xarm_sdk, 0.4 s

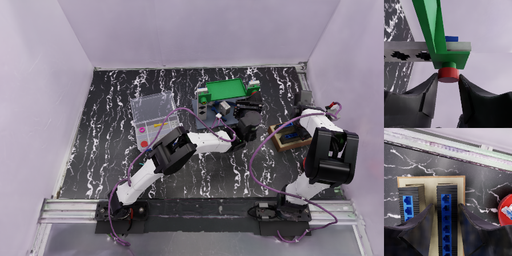R 307 -442 66, 18 -64 -75, -97 -25 -2, 38. L 405 -220 192, 100 -8 -1, 1 1 100, 30. Camera -186 13 939, 51 2 -86, 1 -100 -2
right.set_servo_cartesian([307.3, -442.5, 65.7, -178.6, -41.8, -76.7])
right.set_gripper_position(379)
left.set_servo_cartesian([405.1, -220.4, 192.3, 90.7, 0.6, 85.2])
left.set_gripper_position(300)

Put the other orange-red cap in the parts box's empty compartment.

right.set_servo_cartesian([303.9, -441.7, 87.3, -180.5, -41.2, -75.0])
right.set_gripper_position(376)
left.set_servo_cartesian([405.6, -219.6, 192.3, 91.0, -0.2, 85.5])
left.set_gripper_position(175)
